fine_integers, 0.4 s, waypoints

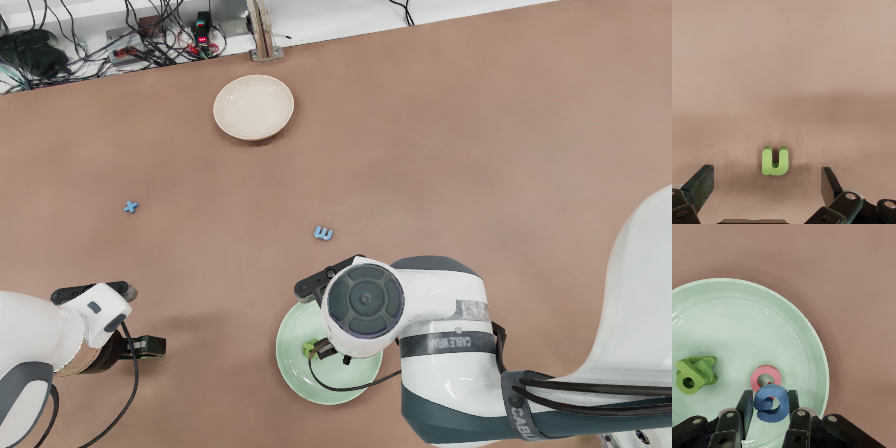R 197 -42 66, 0 -1 -100, 23 -97 1, 30. L 259 360 20, -1 0 -100, -9 -100 0, 84. Camera 141 1 747, 38 -8 -92, -22 -98 0
19722,-4222,6580,31109,3689,6,3048,25863,35996,2002,31375,-1397,-82,8400

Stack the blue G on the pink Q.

20051,-3214,4227,31243,3437,-59,37,26472,35671,1471,31392,-1423,-27,8400
